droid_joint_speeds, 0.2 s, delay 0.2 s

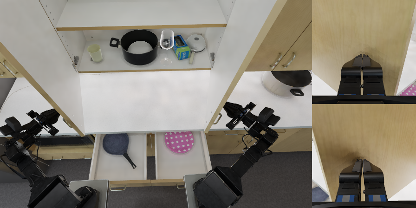R joints -55 -21 30 -91 -93 79, 313 -362 533, 80 60 -1, 60 -80 2, 0. L joints 48 -19 30 88 -88 -77, 338 345 526, 78 -63 0, -63 -78 0, 0. Camera -86 -48 1179, 54 -3 -84, -7 -100 -1

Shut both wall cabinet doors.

[0.28, -0.04, 0.03, 0.01, 0.15, 0.02, 1.00, -0.27, -0.01, 0.00, -0.01, 0.12, -0.03, 1.00]
